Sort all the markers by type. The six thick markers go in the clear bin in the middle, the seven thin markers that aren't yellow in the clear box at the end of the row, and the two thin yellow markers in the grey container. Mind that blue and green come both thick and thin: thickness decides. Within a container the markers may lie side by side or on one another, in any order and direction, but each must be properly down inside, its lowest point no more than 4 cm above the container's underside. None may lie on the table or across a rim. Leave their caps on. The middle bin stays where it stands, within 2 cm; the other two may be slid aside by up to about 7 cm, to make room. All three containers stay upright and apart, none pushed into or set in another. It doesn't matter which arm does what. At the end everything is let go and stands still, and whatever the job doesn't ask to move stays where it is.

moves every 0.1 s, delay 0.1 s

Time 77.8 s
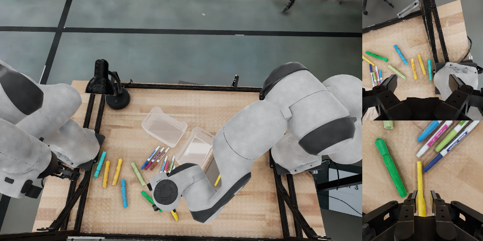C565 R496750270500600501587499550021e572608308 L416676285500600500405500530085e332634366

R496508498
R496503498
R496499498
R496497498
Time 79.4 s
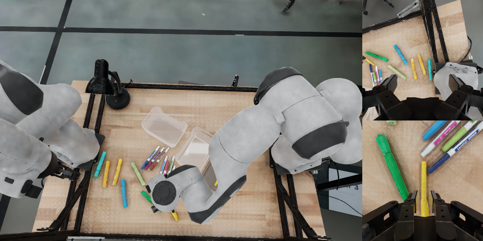C565 R494753269500600500586500552021e570611307 L416676285500600500405500530085e332634366

R502498501
R502499501
R502499501
R502500501
R502500501
hold
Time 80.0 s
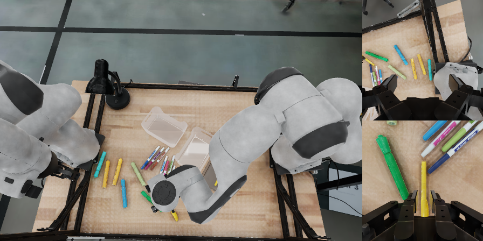C565 R494753269500600500586500552021e570611307 L416676285500600500405500530085e332634366

R502509500
R502518500
R501520499
R499521499
R496519498
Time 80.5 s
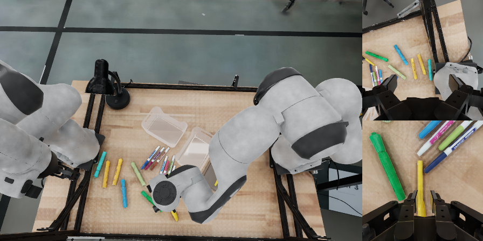C565 R496755270502600501586498552021e570611307 L416676285500600500405500530085e332634366

R494517497
R492514497
R492513497
R492514497
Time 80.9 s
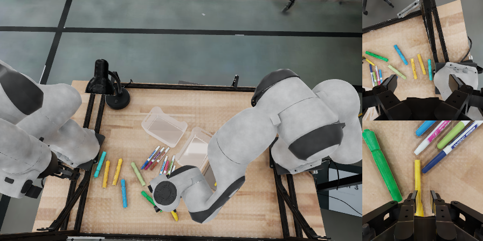C565 R497757270502600501586498552021e569612306 L416676285500600500405500530085e332634366

R492515497
R492515497500500502479
R493515497500500502479
R493514498500500502482
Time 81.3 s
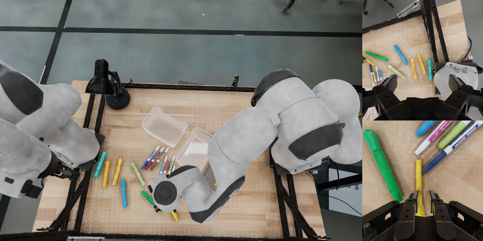C565 R496757270502600500586498552013e569612306 L416676285500600500405500530085e332634366

R494514498500500502491
R494506498
R495496499
R495481499
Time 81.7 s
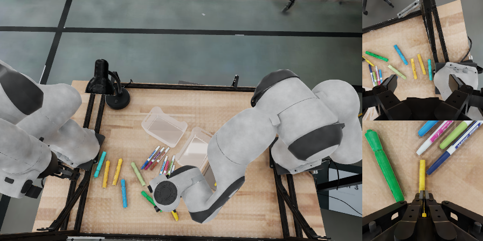C565 R496757270501600500586499552001e569612306 L416676285500600500405500530085e332634366

R495466499
R496467499
R499471499
R502479499
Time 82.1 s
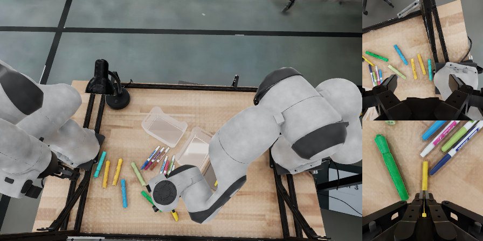C565 R494753270500600500586500552001e570611306 L416676285500600500405500530085e332634366

R504487499
R506491499
R506492499
R505492499
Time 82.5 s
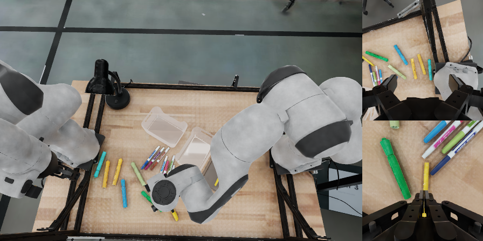C565 R494750270499600501586500552001e571609307 L416676285500600500405500530085e332634366

R504492499
R503494500
R501497501
hold
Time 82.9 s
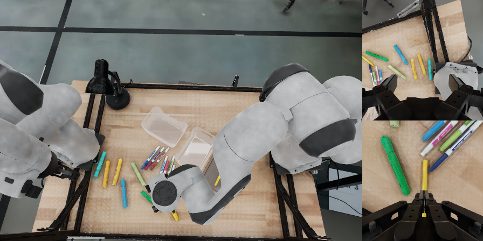C565 R495748269500600501585500552001e573608307 L416676285500600500405500530085e332634366

R500502502
R499503501
R499502500
R498502498
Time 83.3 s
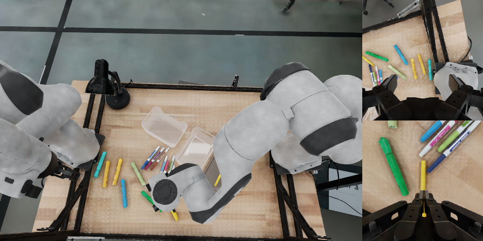C565 R495748270500600501586500551001e573607307 L416676285500600500405500530085e332634366

R498501498
R498501498
R498502499
R498502499
R498502499
R498495500500501500521
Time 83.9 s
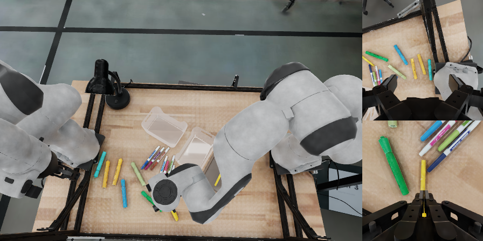C565 R495748270500600500586500552001e573607307 L416676285500600500405500530085e332634366

R498488500500502500521
R499493501500502500518
R499499501500502500510
R501507501
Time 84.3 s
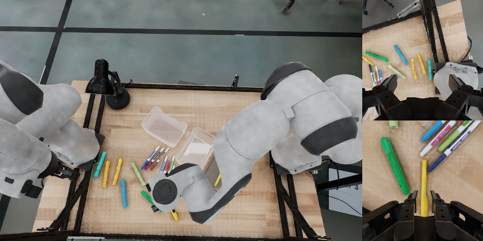C565 R495747269500600500586500551021e573607308 L416676285500600500405500530085e332634366

R501513501
R501517501
R499519501
R497514500
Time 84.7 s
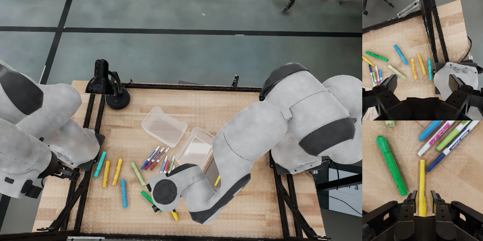C565 R496750270501600500586499551022e572608307 L416676285500600500405500530085e332634366

R496509500
R494505501
R493502501
R493502501
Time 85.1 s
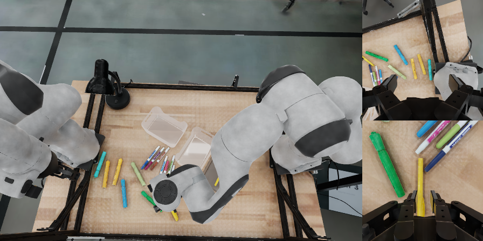C565 R497752270502600500586499551022e571609307 L416676285500600500405500530085e332634366

R493502501
R495502501
R496503501
R498502500
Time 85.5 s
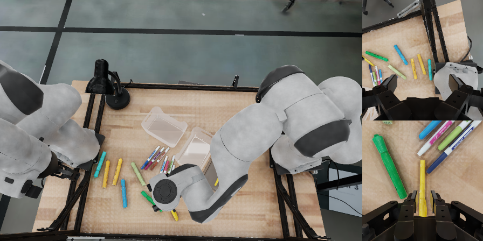C565 R495752270501600499586500551022e571610307 L416676285500600500405500530085e332634366

hold
hold
hold
hold
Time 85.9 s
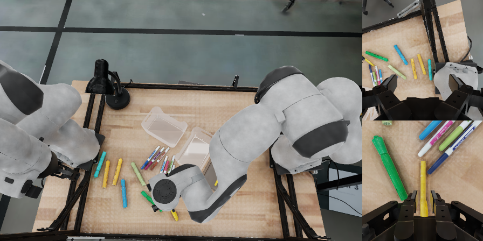C565 R495753270501600499587500550022e570610307 L416676285500600500405500530085e332634366

hold
hold
hold
hold
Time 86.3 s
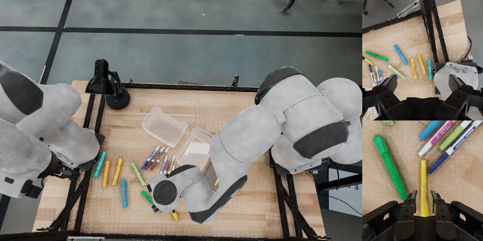C565 R495753270500600500587500550022e570610307 L416676285500600500405500530085e332634366

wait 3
R500509500
R500519500
R500522500
R500522500
R499518499
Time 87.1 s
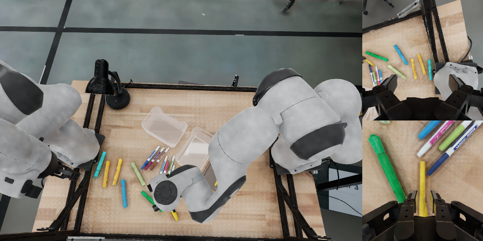C565 R495756270500600500587500550022e569612306 L416676285500600500405500530085e332634366

R497513498
R497509498
R497507498
R497508499
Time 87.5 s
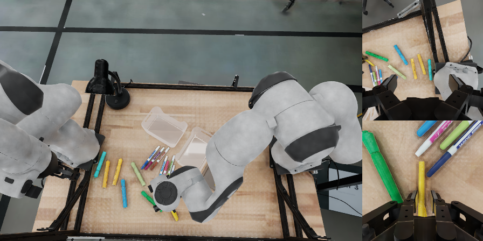C565 R496759270500600500587499550022e567614306 L416676285500600500405500530085e332634366

R497509499
R497509499500500500478
R497508499500500500478
R498508499500500500481
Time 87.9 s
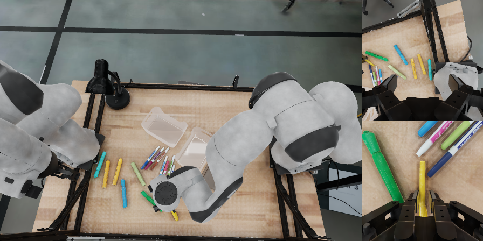C565 R495759270500600500587500550014e567614306 L416676285500600500405500530085e332634366

R501507500500500499490
R501497501500500499491
R501487501500500499491
R501472501500500499491
R501458501
R503460501
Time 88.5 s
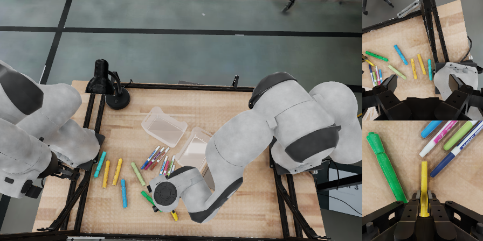C565 R494758270499600500587501550009e568613306 L416676285500600500405500530085e332634366

R505468500
R509480500
R512490500
R513494500499500497491
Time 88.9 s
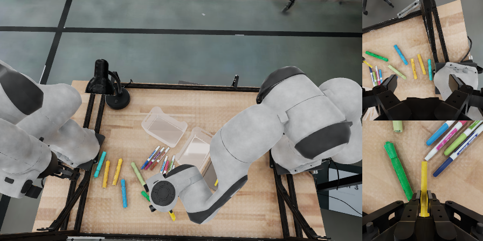C565 R492750270498600501586501550009e571610306 L416676285500600500405500530085e332634366

R513495500499500497491
R510494500
R507493500
R503494501
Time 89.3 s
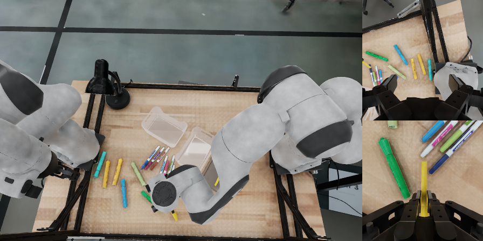C565 R494750269500600501587499550009e572609307 L416676285500600500405500530085e332634366

R501496501
hold
hold
R499502500
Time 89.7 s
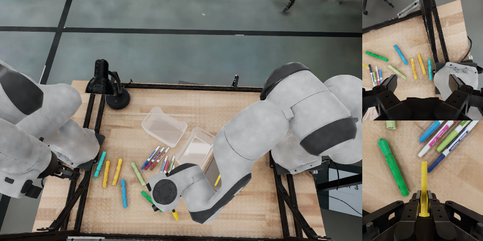C565 R495748270500600501587499550009e573607307 L416676285500600500405500530085e332634366

R499502499
R498502499
R498502499
R498502499
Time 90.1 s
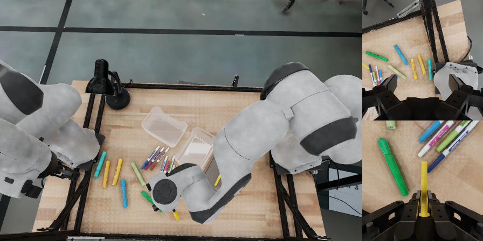C565 R495748270501600501586499550009e573607308 L416676285500600500405500530085e332634366

R498502499
R498502499
R498502499
R508493505500504500491
R517484510500508500491
R539474523500517501491
R558464535500525501491
R574458544501533502491
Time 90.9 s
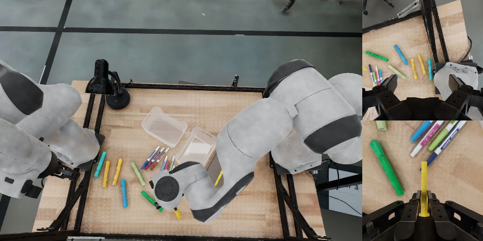C565 R500746272502600500590498543009e576604309 L416676285500600500405500530085e332634366

R582455550501537502491
R586455552502540503491
R587455552501542504491
R587456551501543504491
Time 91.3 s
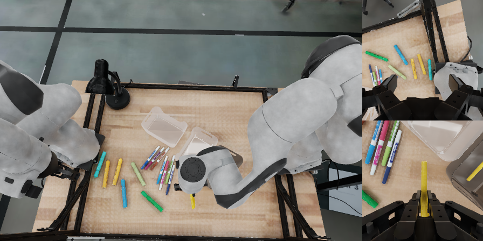C565 R520737284504600500599496510009e594592313 L416676285500600500405500530085e332634366

R586457551501543504491
R578470546501537504491
R572483542501532504491
R554514531501527504491
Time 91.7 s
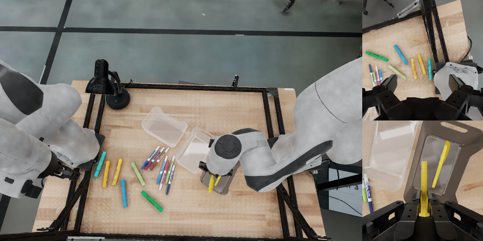C565 R542728298503600500596497472009e618584319 L416676285500600500405500530085e332634366

R538540521501524503491
R520561511500517503491
R510575504500511501491
R503570500500506500491
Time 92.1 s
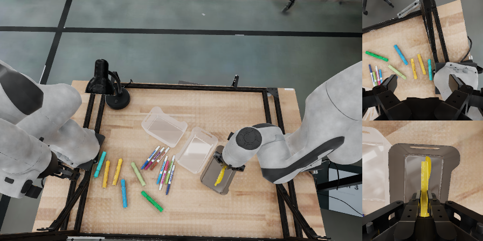C565 R554736305499600500588501453009e621584319 L416676285500600500405500530085e332634366

R499562497500504498491
R496543497499503498514
R492527495500502500512
R491513495500501501512
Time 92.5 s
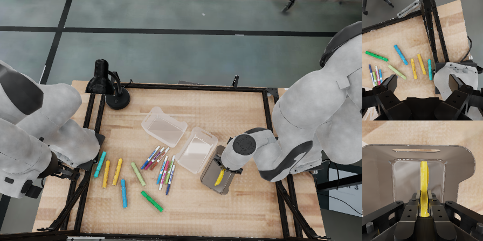C565 R556752306501600500587499450013e599589317 L416676285500600500405500530085e332634366

R492505495
R494502495
R495501496
R496501496
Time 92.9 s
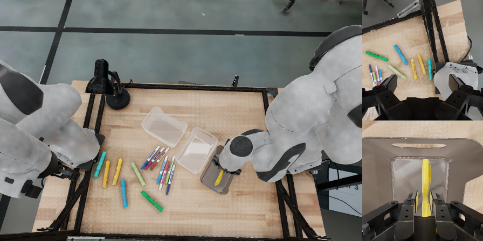C565 R555754305502600500587499450021e594591316 L416676285500600500405500530085e332634366

R497501497
R498501498
R499501499
hold
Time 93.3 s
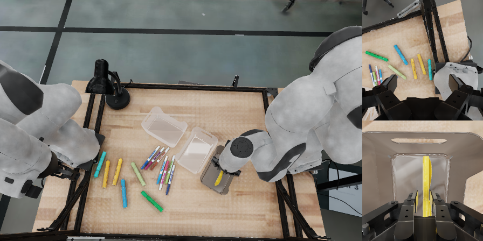C565 R554754304500600500586500450021e594591316 L416676285500600500405500530085e332634366

hold
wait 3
R500486500
R500472500
R494451498
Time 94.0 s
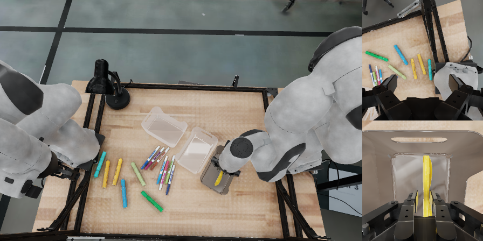C565 R554754304500600500586500450021e595591316 L416676285500600500405500530085e332634366

R489433498
R469430492500488501509
R453434485500477501509
R438452477499466501505
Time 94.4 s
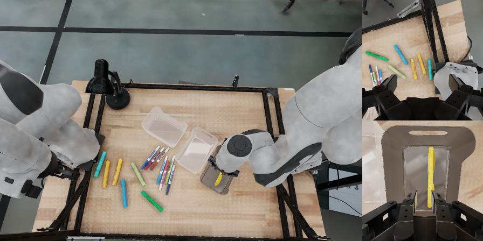C565 R547740301500600500588500453027e609586318 L416676285500600500405500530085e332634366

R430470471498460499500
R425488466498454497500
R422502463499450496500
R419512461500448496500
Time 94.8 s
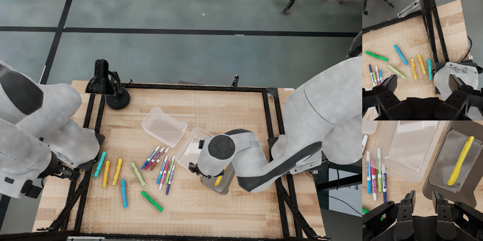C565 R526727294496600499599504490029e609586317 L416676285500600500405500530085e332634366

R417517460501447496500
R416520460501448496500
R414521460501449496500
R416525462501454496500
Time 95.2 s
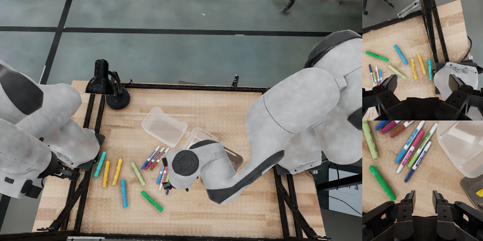C565 R503730284497600500592503540029e590594315 L416676285500600500405500530085e332634366

R417528463501458497500
R436534471500469497500
R454538477500478497500
R474536486499487497500
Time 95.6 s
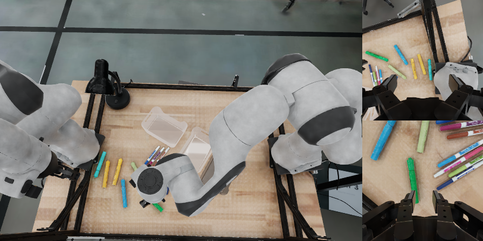C565 R482739275497600501571501571029e572607313 L416676285500600500405500530085e332634366

R487531491499492497500
R493522494499494498500
R494515496499496499500
R494509496499496500500
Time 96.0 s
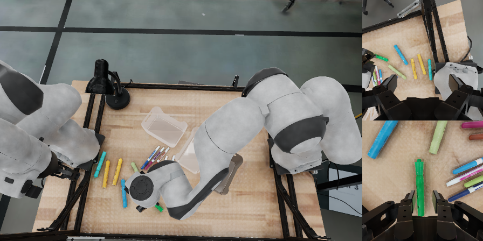C565 R478750273500600501566499575029e564617311 L416676285500600500405500530085e332634366

R494506497499497500500
R495501497499497500500
R495498498499497500500
R495495498499497501500
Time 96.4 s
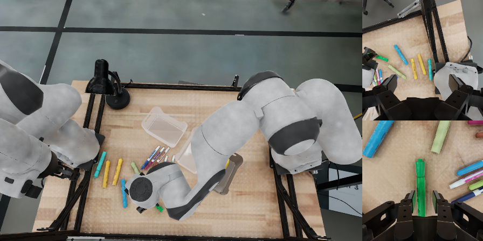C565 R478754272501600501566499575029e562619311 L416676285500600500405500530085e332634366

R495494498499497501500
R496494498499497501500
R496494499
R497495499
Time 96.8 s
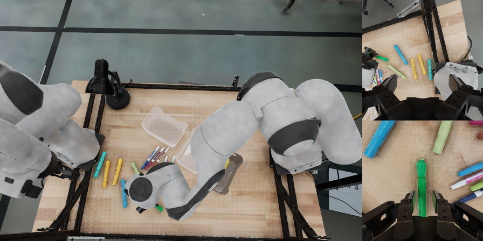C565 R477754272500600501565499576029e562620311 L416676285500600500405500530085e332634366

R499496499
R500497499
R502498500
R502498500
